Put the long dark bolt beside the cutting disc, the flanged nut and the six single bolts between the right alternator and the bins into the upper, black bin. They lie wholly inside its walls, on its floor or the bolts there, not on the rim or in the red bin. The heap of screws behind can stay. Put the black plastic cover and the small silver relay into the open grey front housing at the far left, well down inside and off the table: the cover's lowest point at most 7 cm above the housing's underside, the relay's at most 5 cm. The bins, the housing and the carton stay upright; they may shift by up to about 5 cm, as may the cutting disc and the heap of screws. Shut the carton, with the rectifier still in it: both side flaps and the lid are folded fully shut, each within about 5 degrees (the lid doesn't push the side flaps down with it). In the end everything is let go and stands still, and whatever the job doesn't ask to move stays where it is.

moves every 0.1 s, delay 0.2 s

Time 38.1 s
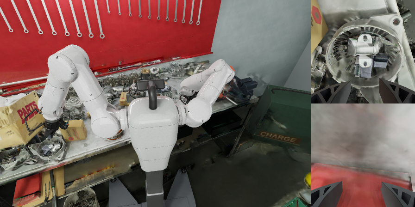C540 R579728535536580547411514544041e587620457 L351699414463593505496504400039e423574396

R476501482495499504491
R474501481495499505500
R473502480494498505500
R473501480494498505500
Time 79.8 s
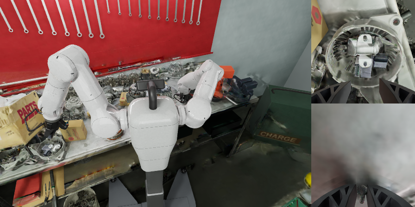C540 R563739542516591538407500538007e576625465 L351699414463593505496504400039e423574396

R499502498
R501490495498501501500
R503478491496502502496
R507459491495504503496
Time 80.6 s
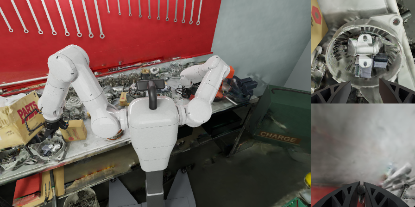C540 R565723535514595527410500543005e581615459 L351699414463593505496504400039e423574396

R518444506497505502496
R520458515499505501496
R521472524500504501496e498504504
R522490525500503501496e496513512
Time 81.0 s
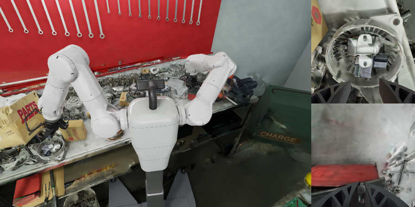C540 R571702535511598518413500550005e584609453 L351699414463593505496504400039e423574396

R523501525500503501496
R521511519498505501496
R517513515499505501496
R514512510499504501496
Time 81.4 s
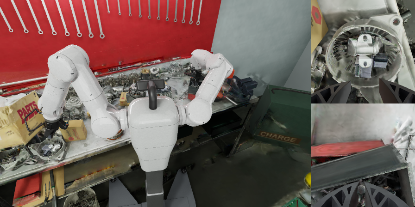C540 R579700543510598515416500554005e582613457 L351699414463593505496504400039e423574396

R508506506
R506505505500502500496
R505506504
R506507503499502500496
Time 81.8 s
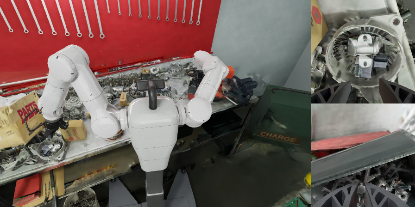C540 R584704547509599513418500558005e579618461 L351699414463593505496504400039e423574396

R505505503
R504504503
R503503503500501501496
R503503503
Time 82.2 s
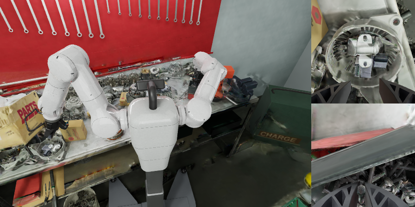C540 R586707547509599512419500559005e578621463 L351699414463593505496504400039e423574396

R504503503
R503503502500501500496
R502501502
Re503504500
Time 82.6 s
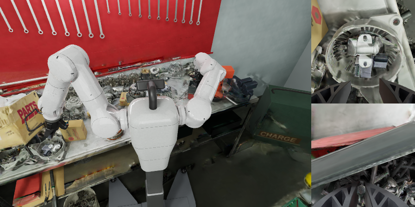C540 R587709548508599511420500560005e578623463 L351699414463593505496504400039e423574396

R500498501e504503499
hold
hold
hold
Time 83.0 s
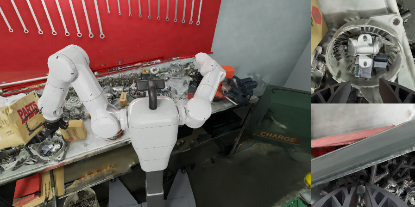C540 R587709548508599511420500560005e579625464 L351699414463593505496504400039e423574396

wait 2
R501499501500500500514
R501499501500500500513
R491493502500502500509
R482487503500504500500
R474481507501503501500
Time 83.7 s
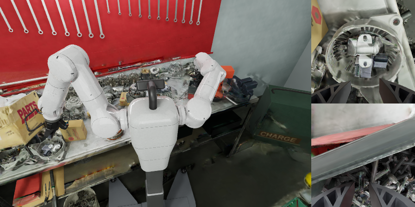C540 R587709548509599511421500561016e578624464 L351699414463593505496504400039e423574396

R473481507501504501500
R472483507501505500500
R470485508501505500500
R469489508501504501500
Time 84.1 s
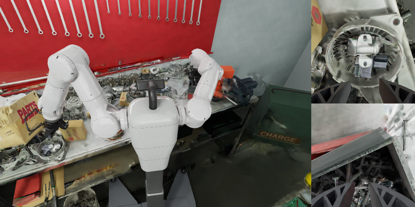C540 R578702550508599511425499566016e574622465 L351699414463593505496504400039e423574396

R469494508501504500500
R469503506501505500500
R468509506501505500500
R474518504500504500500
